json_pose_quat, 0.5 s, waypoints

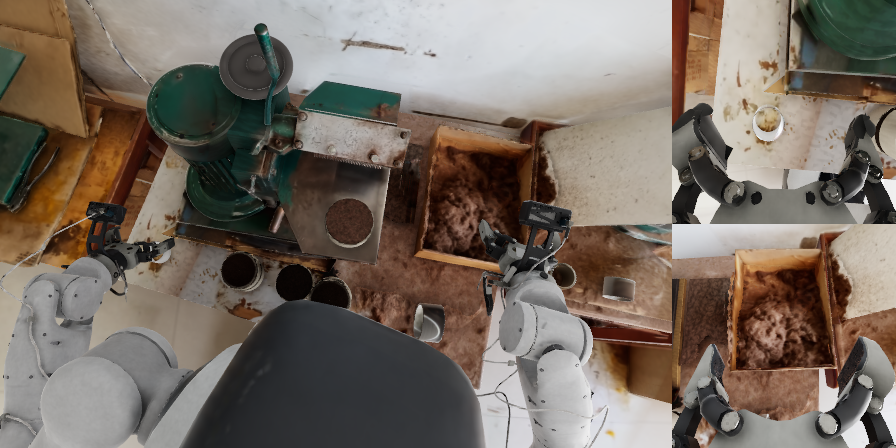R 459 -251 287, 80 11 -59, 13 -99 0, 120. L 186 493 121, 61 8 -79, 25 -96 10, 120. Camera 184 12 988, 22 9 -97, 36 -93 0
{"right": {"position": [0.459, -0.251, 0.287], "rotation": [0.031, -0.889, -0.056, -0.453], "gripper": 0.120}, "left": {"position": [0.186, 0.493, 0.121], "rotation": [0.006, 0.936, 0.134, 0.326], "gripper": 0.120}}

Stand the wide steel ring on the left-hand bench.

{"left": {"position": [0.145, 0.502, 0.088], "rotation": [-0.053, 0.939, 0.166, 0.296]}}
